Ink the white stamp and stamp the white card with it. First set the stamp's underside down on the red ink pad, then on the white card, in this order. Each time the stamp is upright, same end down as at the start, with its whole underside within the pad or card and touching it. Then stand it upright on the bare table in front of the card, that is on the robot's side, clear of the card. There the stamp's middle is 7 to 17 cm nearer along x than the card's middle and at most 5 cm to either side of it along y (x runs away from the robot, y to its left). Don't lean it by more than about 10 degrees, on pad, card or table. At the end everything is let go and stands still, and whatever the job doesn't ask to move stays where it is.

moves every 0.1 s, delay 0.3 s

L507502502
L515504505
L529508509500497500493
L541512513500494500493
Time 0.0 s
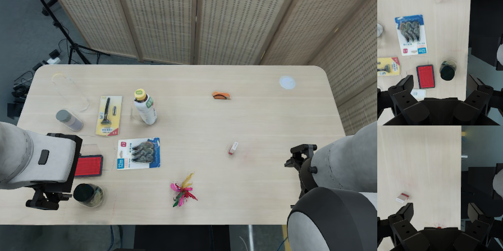C568 R561621262502600497495497400085e555535146 L434620268499600501497501400085e431536149

L541512514499494499495
L544514515499491499500
L545514517499488499500
L548515518499486499500
L538512515499489499500
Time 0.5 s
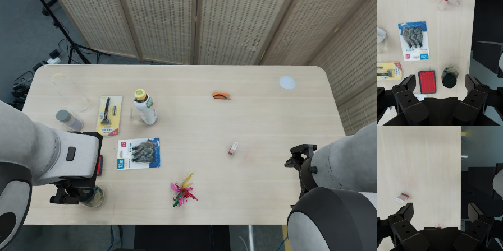C568 R561621262502600497495497400085e555535146 L442622269498600502499502400078e432535151

L539513515499489499494
L541514516499487498494
L546515517499485498495
L538513513499488498500
L540514514498488499500
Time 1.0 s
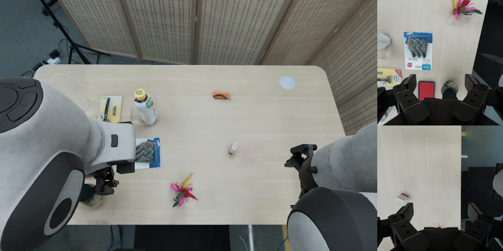C568 R561621262502600497495497400085e555535146 L456626274498600502511502401076e434531160

L542515515499487499500
L548516517499486498500
L539514514499489498500
L540515514498488498493
L541516515498487498493
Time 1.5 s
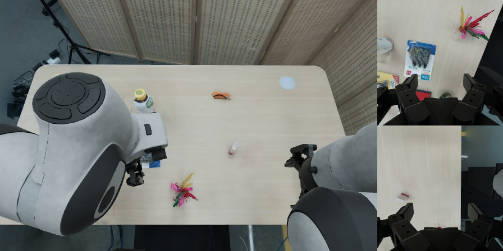C568 R561621262502600497495497400085e555535146 L469629278498600502526502403072e437529168

L547517517499485498495
L538515514499488499500
L539516515499488499500
L538517517499488500500
L542519519499486500500
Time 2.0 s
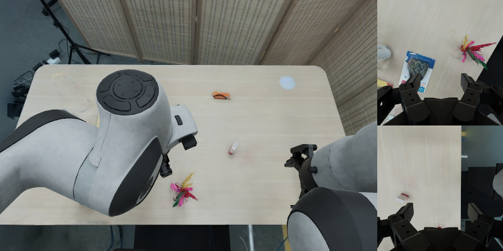C568 R561621262502600497495497400085e555535146 L483634282499600502539502408064e439528179

L533516516499489501500
L535518517499489501493
L537519519500488501493
L543521520500486500500
L535518516500489500500
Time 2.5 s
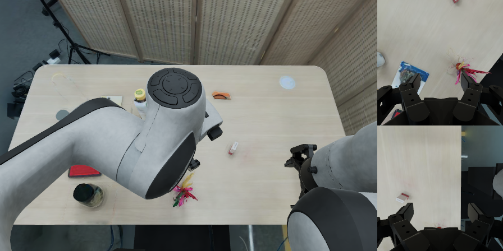C568 R561621262502600497495497400085e555535146 L497638286500600501552500414064e442528191

L537520516499489500500
L539521517500488500500
L544523518500486500500
L537519515500489500500
L538522515499489500500
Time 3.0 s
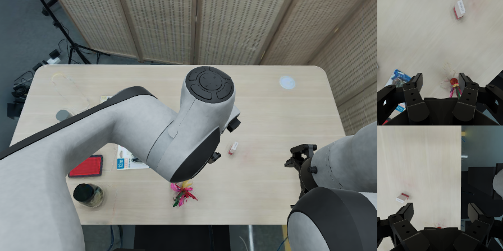C568 R561621262502600497495497400085e555535146 L509643290500600500563500422057e444530203

L539524517500488500500
L543526519500486501500
L535523516500489501500
L535526516500489500500
L535529517500488501500
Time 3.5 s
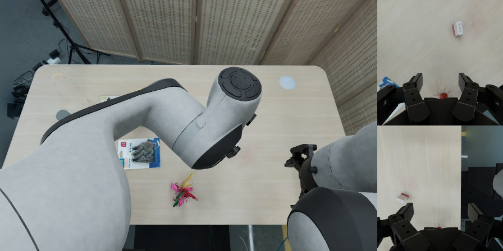C568 R561621262502600497495497400085e555535146 L523649295500600500574500433057e448535217

L537531518500487501500
L531527516500489501500
L528528514500491501500
L522528514501493501500
L519526513501494501500
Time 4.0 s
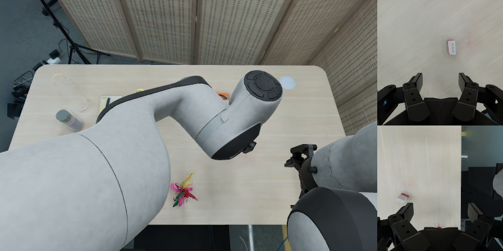C568 R561621262502600497495497400085e555535146 L534656298501600500582499443057e453542227

L517524512501495501500
L515521510501496501500
L512516509502497501500
L509515508502498501500
L506514507502498501500
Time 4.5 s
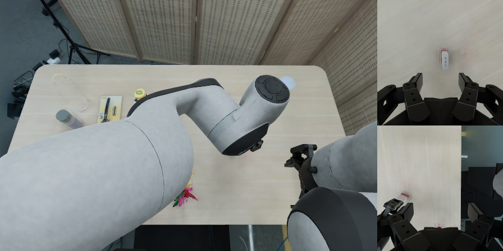C568 R561621262502600497495497400085e555535146 L542665301501600498587499450057e458549234

L505515507
L505515507
L505516506
L505514506
L504511505
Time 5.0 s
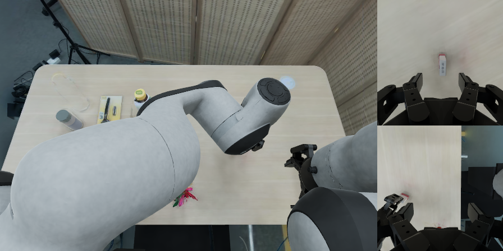C568 R561621262502600497495497400085e555535146 L544668301500600498587499451057e460552236

L503508505
L503506505
L502505505
L502505505
L502505504
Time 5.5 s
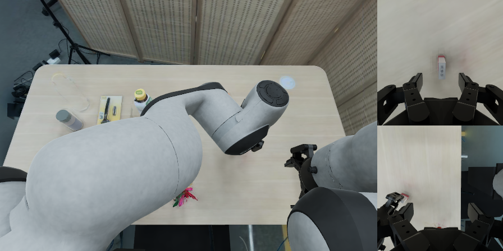C568 R561621262502600497495497400085e555535146 L545671302500600498587499451057e461553237

L502504502
L501503501
hold
hold
hold
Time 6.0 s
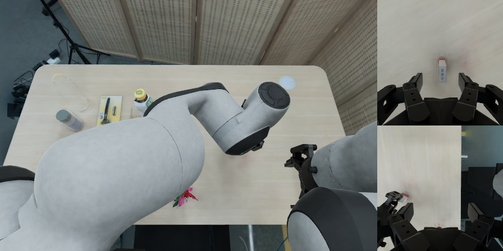C568 R561621262502600497495497400085e555535146 L545672303500600500588500452057e462554238

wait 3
L502507499
L504515499
L504525499500502500489
L504532499500502500489
L503531500500502500460
L502528501500501500460
L502517502500500500460
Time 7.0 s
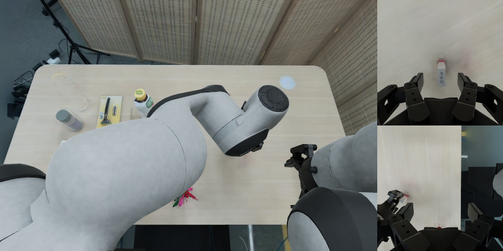C568 R561621262502600497495497400085e555535146 L546676303500600500587501451051e463556239

L502508502500500499464
L502502502500500499473
L502499502500500500483
L501491502500500500487
L501484501500500500487
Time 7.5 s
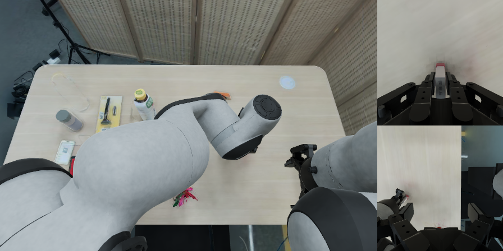C568 R561621262502600497495497400085e555535146 L546684302499600500587500450017e465560241

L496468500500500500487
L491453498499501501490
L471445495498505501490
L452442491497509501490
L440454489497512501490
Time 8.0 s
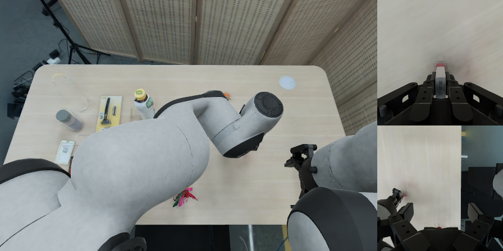C568 R561621262502600497495497400085e555535146 L547681305501600502587500451013e464558240

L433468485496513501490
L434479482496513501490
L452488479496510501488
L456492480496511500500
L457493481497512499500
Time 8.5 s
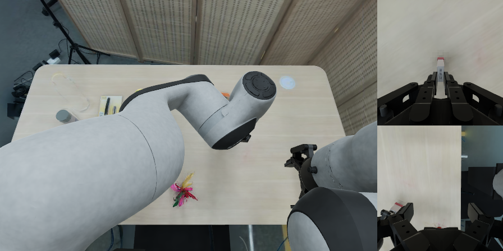C568 R561621262502600497495497400085e555535146 L536666308500600504583502444012e457549235

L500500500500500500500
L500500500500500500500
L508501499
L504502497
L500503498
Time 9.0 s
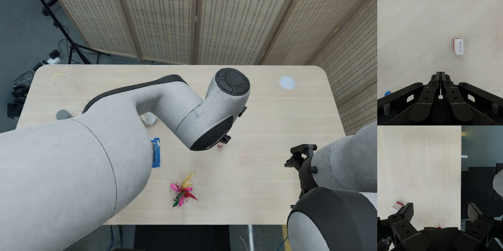C568 R561621262502600497495497400085e555535146 L520663307498600502576503436001e451543230

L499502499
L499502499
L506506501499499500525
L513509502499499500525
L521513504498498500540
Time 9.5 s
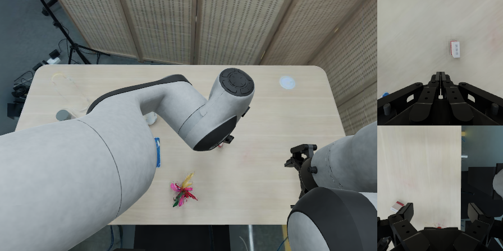C568 R561621262502600497495497400085e555535146 L523663307498600503577503436001e452544230

L525514505498498500539
L524514506498497500530
L520512506498498500522
L515510506498498500513
L511507505498498501507
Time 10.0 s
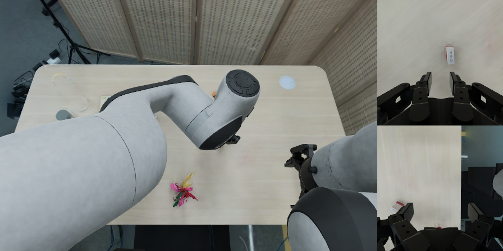C568 R561621262502600497495497400085e555535146 L528666307499600502578502437034e454546233

L509505504
L508504503
L508503502
L507503501
L505502501
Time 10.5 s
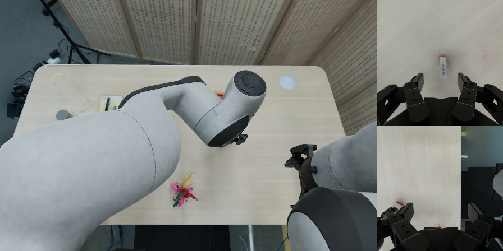C568 R561621262502600497495497400085e555535146 L533669309501600501579500439054e457550237

L502501500
hold
hold
L498499499
L498499499
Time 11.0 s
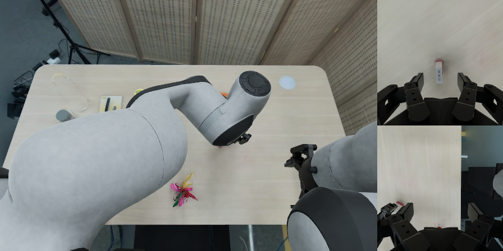C568 R561621262502600497495497400085e555535146 L537671310501600501579500439054e459553238

hold
hold
hold
hold
hold
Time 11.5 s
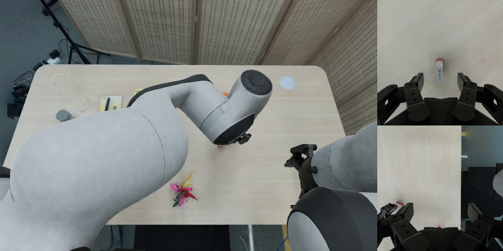C568 R561621262502600497495497400085e555535146 L536671310499600500579500439054e459553238

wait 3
L500505500500499499500
L500511499
L500519499500498499493
L501524500500497499493
L502524500501497499495
L503518501501498498500
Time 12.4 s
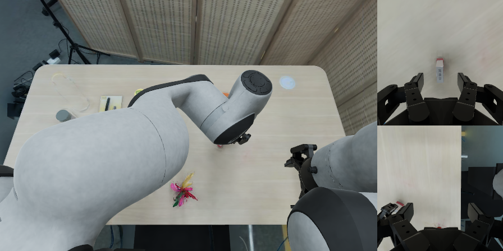C568 R561621262502600497495497400085e555535146 L536672309499600499580501440053e459554239

L504515502502499498493
L504512503502499497493
L504511504502500497495
L504509503502500498500
L504510503
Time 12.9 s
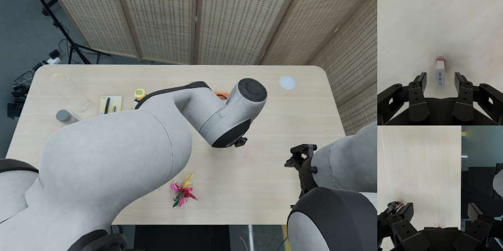C568 R561621262502600497495497400085e555535146 L535679309497600498581501442043e461557241

L504510503
L505510503502500497500
L504507503502500497460
L504505503502500497460
L503502503501500498463
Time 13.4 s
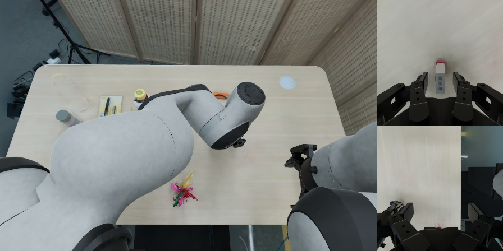C568 R561621262502600497495497400085e555535146 L535683309497600498581501442040e462558242

L503501503501500498472
L503500503501500498481
L503501502501500498487
L503501502501500498487
L502501501501500498487
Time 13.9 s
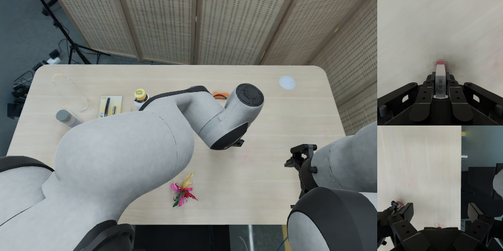C568 R561621262502600497495497400085e555535146 L535684309498600498581501442013e462559242

hold
hold
hold
L499501498
L498501498
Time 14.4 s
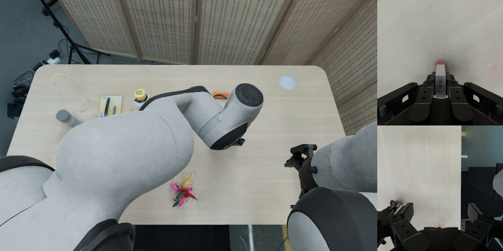C568 R561621262502600497495497400085e555535146 L536684310499600499581500442013e462559243

L498501498
L498501498
L498501498
L498501498
L498501498
L498501498
L499501498
L499501498
L499501498
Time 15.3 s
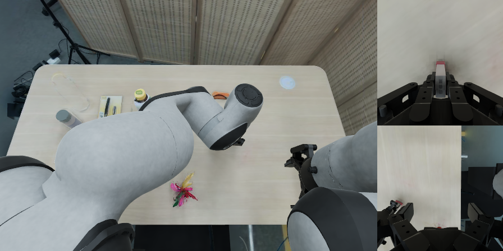C568 R561621262502600497495497400085e555535146 L536684310500600500581500442013e462559242

L499501498
L499501498
L499501498
L499492498
L499484498
L495466498
L492448498499501500490
L474435496500505500490
L458430493500510501490
L447442489500512501490
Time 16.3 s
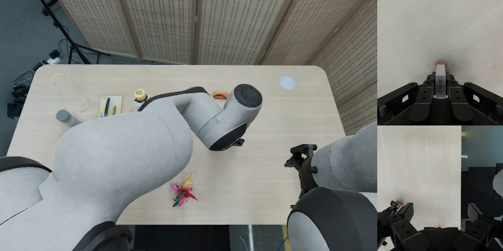C568 R561621262502600497495497400085e555535146 L536683309500600500582500442013e461557241

L443456486499512501490
L445468484499512501490
L461477486499510500490
L465481487500510500490
L466483489501511499490
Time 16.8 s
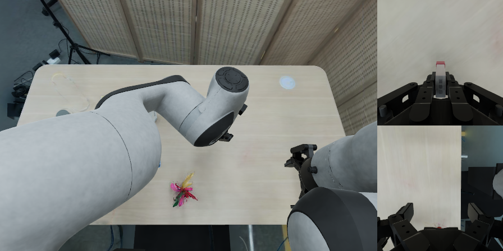C568 R561621262502600497495497400085e555535146 L523667309500600500576500435013e453546233

L462484490501512498490
L470484493501510498490
L468484494502510498490
L467484494502511498490
L463484493502512498490
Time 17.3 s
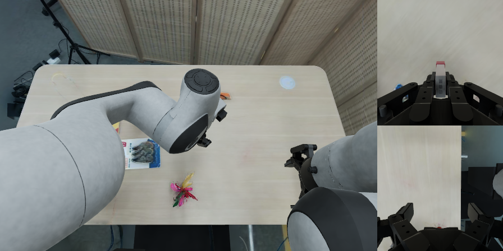C568 R561621262502600497495497400085e555535146 L505665304498600498567499426013e446539226

L471484495502510498490
L468484495502510498490
L467484495503511498490
L462485494503512498490
L470485497503509499490
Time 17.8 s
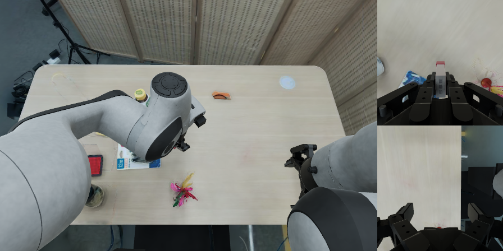C568 R561621262502600497495497400085e555535146 L490665302499600497558498418013e442535219

L467485497503510499490
L466485497503511499490
L461485496502512499490
L469486498502509499490
L467486498503510499490
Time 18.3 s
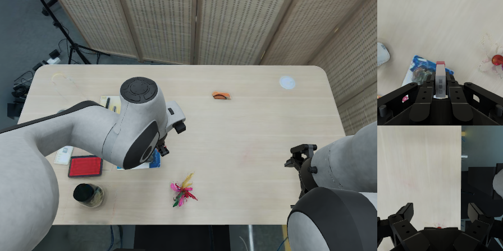C568 R561621262502600497495497400085e555535146 L476665299499600497548498412013e439532213

L466486498503511498490
L462486497503512498490
L470486499503510499490
L468485499503510499490
L467486499503511499490
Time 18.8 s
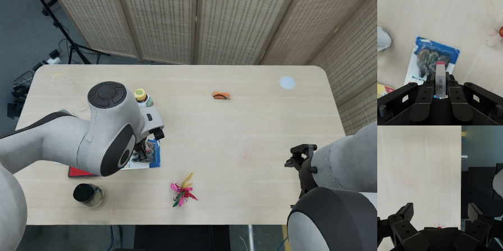C568 R561621262502600497495497400085e555535146 L461665296499600497537497407013e437531208

L462486498503512499490
L469486500503510499490
L467486500503510499490
L466486500503511499490
L461487499503512499490
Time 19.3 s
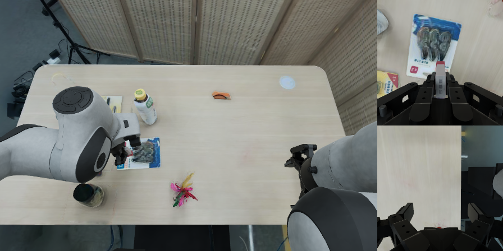C568 R561621262502600497495497400085e555535146 L448664293499600497527497404013e435529203

L469487501503510499490
L468488500503510499490
L466488500503511499490
L461489500503512499490
L468489502503510499490
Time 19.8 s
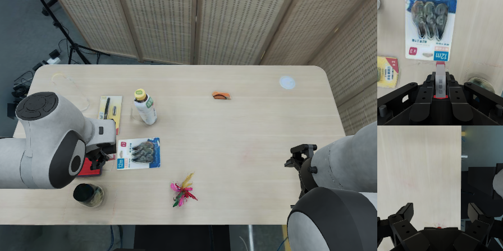C568 R561621262502600497495497400085e555535146 L432664290499600497515497401013e433528200

L466492502503510499490
L465494502503511500490
L461496501503511500490
L467496503503509500490
L470501504502508500490
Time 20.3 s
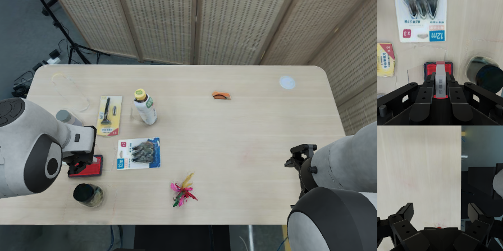C568 R561621262502600497495497400085e555535146 L420665287500600497506497400013e431528198

L475504506502507501490
L478507507502506501490
L480508508502505501490
L481507509501504501490
L485504510501504501490
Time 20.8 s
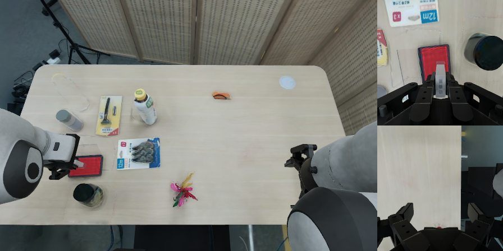C568 R561621262502600497495497400085e555535146 L407667283501600498497498400013e429528199

L489503512501504501490
L491502513502503501490
L493503514502503501490
L493504513502503501490
L493505513501503501490
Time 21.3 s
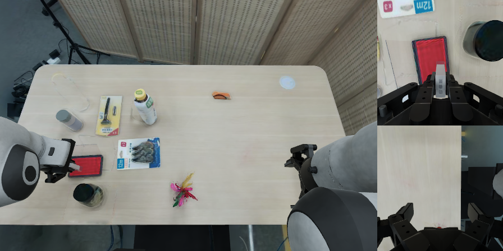C568 R561621262502600497495497400085e555535146 L403671282501600498495498400013e427529202

L493503512
L493500513
L494497513502502501490
L494495514502502502490
L494494514502502501490
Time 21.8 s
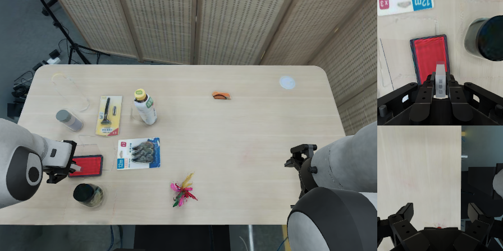C568 R561621262502600497495497400085e555535146 L402674282501600498494498400013e426530205

L495495513501502501490
L495495512
L496497510
L497499506
hold
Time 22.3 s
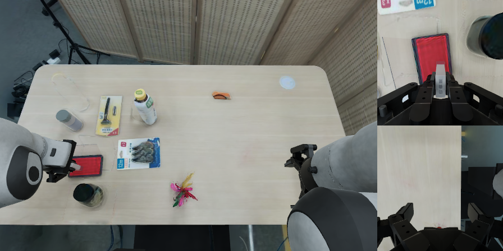C568 R561621262502600497495497400085e555535146 L402674283501600499494499400013e425530205

hold
L501500497
L501499497
L501498498
L501498498
